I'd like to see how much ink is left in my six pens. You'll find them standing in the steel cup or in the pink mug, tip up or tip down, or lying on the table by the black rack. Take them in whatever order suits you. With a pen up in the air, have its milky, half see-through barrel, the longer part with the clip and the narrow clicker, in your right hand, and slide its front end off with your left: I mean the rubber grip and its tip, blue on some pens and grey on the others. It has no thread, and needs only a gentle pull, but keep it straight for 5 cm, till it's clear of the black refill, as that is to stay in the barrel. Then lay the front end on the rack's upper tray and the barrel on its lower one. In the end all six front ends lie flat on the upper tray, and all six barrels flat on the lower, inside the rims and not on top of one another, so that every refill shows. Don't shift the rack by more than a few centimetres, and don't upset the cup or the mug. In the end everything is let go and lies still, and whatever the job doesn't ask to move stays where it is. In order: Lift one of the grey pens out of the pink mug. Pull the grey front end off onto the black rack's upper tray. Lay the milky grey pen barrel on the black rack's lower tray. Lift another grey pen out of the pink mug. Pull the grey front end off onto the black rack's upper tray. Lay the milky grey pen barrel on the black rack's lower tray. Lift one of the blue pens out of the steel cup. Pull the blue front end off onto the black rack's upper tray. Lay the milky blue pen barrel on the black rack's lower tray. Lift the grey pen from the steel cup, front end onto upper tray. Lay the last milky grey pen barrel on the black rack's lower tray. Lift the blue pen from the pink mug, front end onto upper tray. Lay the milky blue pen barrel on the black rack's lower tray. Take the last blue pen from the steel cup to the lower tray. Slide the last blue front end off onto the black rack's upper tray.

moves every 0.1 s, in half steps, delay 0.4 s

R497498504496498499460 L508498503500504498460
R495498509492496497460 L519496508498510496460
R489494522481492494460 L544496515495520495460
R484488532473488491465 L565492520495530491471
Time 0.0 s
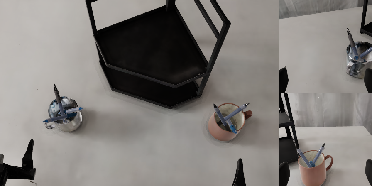C568 R564700291507519598600500493100 L421709307512538592597515482100

R477486545470484488478 L581490522492534487484
R476488553470482486492 L589490521490534485495
R483492542478486489500 L566486516495524489500
R483494544480486488500 L568490512497522488500
R482496549480484488500 L576496509495524489500
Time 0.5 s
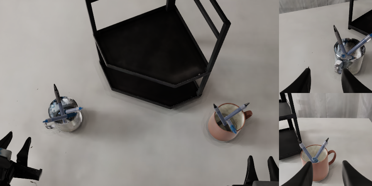C568 R562701293504529596600499496040 L426711308521543588595512471041

R482498547481484490500 L573496507495522489500
R482502547481482490500 L577492505494522487500
R480508547479480491500 L583490502494522487500
R481512545479482491500 L585492500496522486500
R481516545478482489500 L588488497498522486500
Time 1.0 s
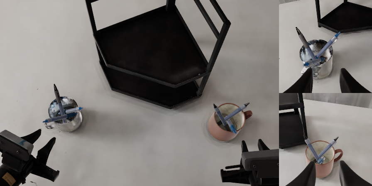C568 R558700302497549587599491508032 L443714309544550575585504448037

R483518542478482489500 L590486493500522486500
R481520541478480489500 L590484491500520484500
R479522539478476487500 L589478487502520482500
R479524539476474487500 L591472485504518479500
R482520530481478490500 L575470489504514481500
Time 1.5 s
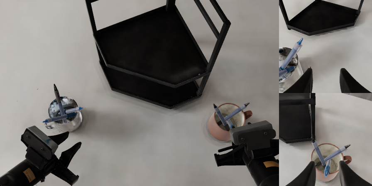C568 R554702311490561578597487522032 L459715307559552562574497433037

R481522529481476490500 L571462487508514481500
R483520528483474490500 L569458485507514479500
R487516522487478492500 L553462489506510481500
R490514517487480494500 L547460492505508479500
R492514515487480494500 L543460491506506481500
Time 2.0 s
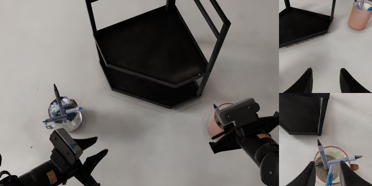C568 R551706318485573567591484537032 L474715303570548553563493423037

R494512515489480493500 L545458488508508481500
R495510511491484495500 L535464494506506485500
R497508508492486497500 L528466497504504485500
R497508508492488497500 L524470497504502487500
R499508506494488497500 L524470495504502487500
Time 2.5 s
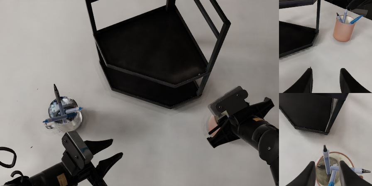C568 R548709322479580556582483554032 L484709300579538548555490417037

R499508506494488497500 L524470495504504487500
R499508506494488497500 L520472500502502488500
R499506506494490497500 L520472500503502490500
R499506506494490499500 L520474498503502490500
R500506504496494499500 L518478498503502492500
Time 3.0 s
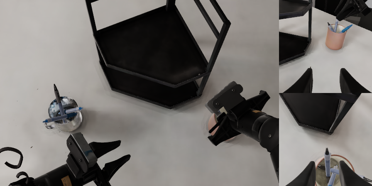C568 R547710323477583551576483563032 L489705298582532547552489415037

R500506502 L514482498503502492500
R500504502 L510484501503500494500
R500504502 L510484501501500494500
R500504502 L508486501
L508486501
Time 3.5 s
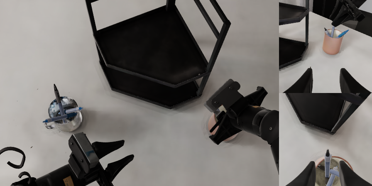C568 R547711324475585547572484568032 L490703298584529546551488415037

L506490501
L504492501
L502496502
hold
hold
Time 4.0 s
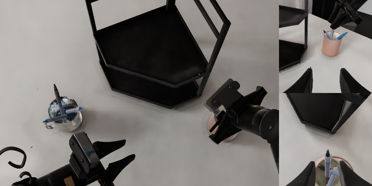C568 R547711324475585546572484568032 L491702298585527546550488414037

hold
R500510504500504500500
R499522510498506500500
R498532514500508500500
R498536516500508500500
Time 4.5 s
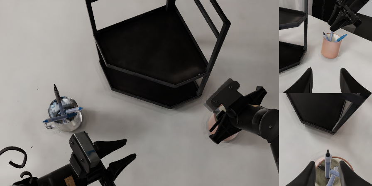C568 R547711324475585546572485568032 L492701298585526546550487414037

R498532514502506500500
R497522508
R497518506
R497518506
R497520506
R495520507
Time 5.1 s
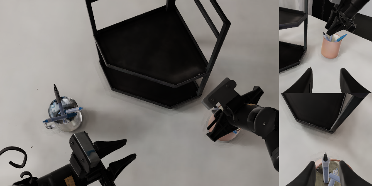C568 R547717327477586546573485566032 L492701298585526546550487414037

R495520507
R497518504
R498512502
R498508500
R498506500
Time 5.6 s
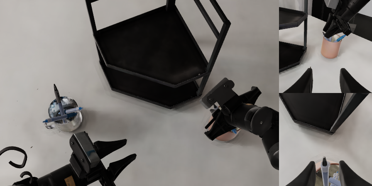C568 R547720328477586546574485566032 L492701298585526546550487414037

R498506500
R498504498
R498504498
hold
hold
hold
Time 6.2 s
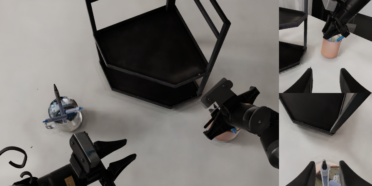C568 R547721329477586546574485566032 L492701298585526546550487414037

hold
hold
R500500500500502500469
R500500500500502500469
R502498500500500500484
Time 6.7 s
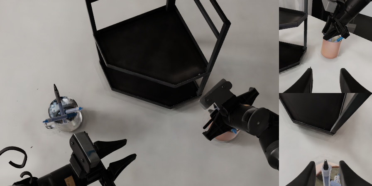C568 R546722329477585547574484565032 L492701298585526546550487414037

R502500500500500500492
R500500500500500500492
R500500500500500500492
hold
hold
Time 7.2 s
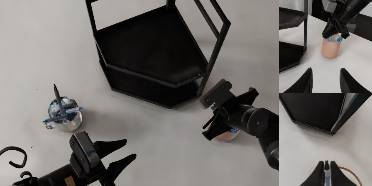C568 R546722329477585547574485565010 L492701298585526546550487414037

R500498500
R498496500
R494482503
R491470507
R480446515
R472426520
R478438515
R477438513
R474432515
R476434515
R474428515500500502492
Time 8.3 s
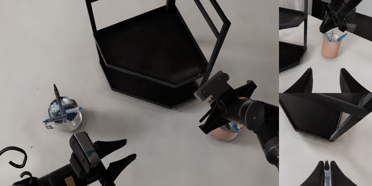C568 R543715331477585547575484565010 L492701298585526546550487414037

R469424514
R473436511
R469442492499502510492
R461446475500504516492
R465454474500504516492
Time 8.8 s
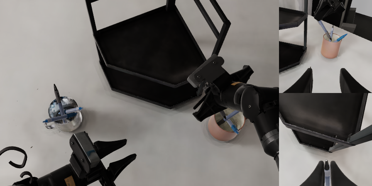C568 R538702335477585547574485565010 L492701298585526546550487414037

R457456461503506524492
R451462448504508532492
R455472447504508532492
R449480448503512538492
R445486446503514542492
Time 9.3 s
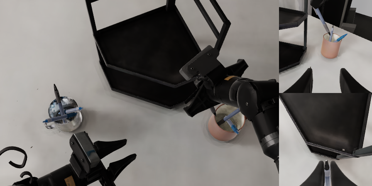C568 R531693334472584547576489564010 L492701298585526546550487414037

R459490463502512532492
R462490466500514534492 L504500498
R459492463501518540492 L508500497504502500500
R459492461500522546492 L516502500
R459488463500524546492 L524502501506502499500
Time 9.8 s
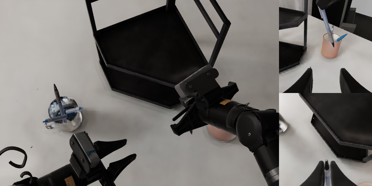C568 R520689321456575550580507559010 L492701298585526546550487414037

R475484479500518532492 L520500502
R482476484502518532492 L523500507
R484472486502518534492 L526502511
R486476488503516528492 L523502509
R491478491503512524492 L521502509
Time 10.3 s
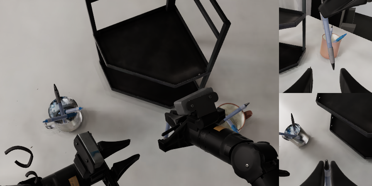C568 R511690313444562555582530549010 L494702298585526546550489414037

R495478495502510518492 L517502510
R496478497502508516492 L517500510
R496480499501506512492 L513500508
R498486498501506508492 L513500508
R500488500503504506492 L513500510
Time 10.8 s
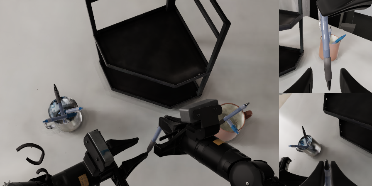C568 R508687310440552561580545541010 L499703299585526545549490413037

R502490500 L513500510
R502492502 L509498507
R502492502 L505498505
R502494502 L502498504
R500496500 L502496504
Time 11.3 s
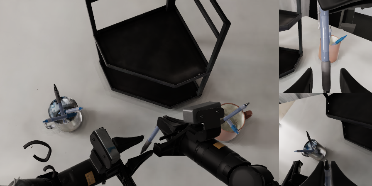C568 R507685309439549562578550538010 L502704301585526545549490413037

L500496502
hold
hold
hold
L500498502500498500464
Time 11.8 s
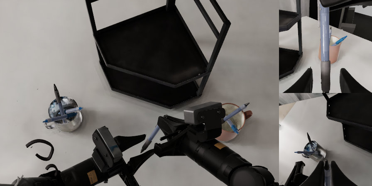C568 R507684309439547563578549539010 L503704301586526545549490413037

L499498504498498498464
L499500504498500498480
L498500502498500500490
L500500500500500500490
L500502500500500500490
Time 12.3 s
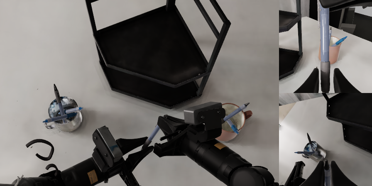C568 R507684309439547564578549539010 L503704302585525545549490413016

hold
R500500500498500500528
R500500500498500500528
R500500500498500500519
hold
hold
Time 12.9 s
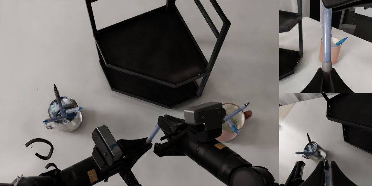C568 R508684309439547564578549539014 L503704302585525545549489414011

hold
hold
R503494496
R509490489
R521482477
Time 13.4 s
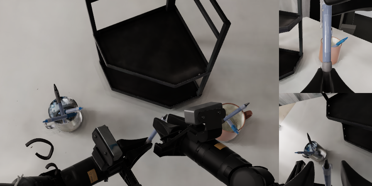C568 R507684309439547563578550538036 L503704302586525545549489414011

R531476472 L498502500
R533490476500500496500 L501510506507502507490
R530508482495498491500 L501520510514504514490
R527538493490490481500 L504534516523510523490
R526560497487484473500 L507540521530514529490
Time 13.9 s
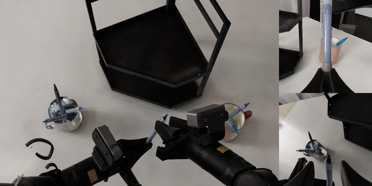C568 R509682307438547563578550539036 L503704302585525545549489414011

R524570497484476470500 L507544523532518532490
R520574496480472472500 L509544521534520534490
R517572494479468474500 L507544521534522534490
R515568492477464479500 L506546519532524534490
R515562492478460483500 L504546518530524535490
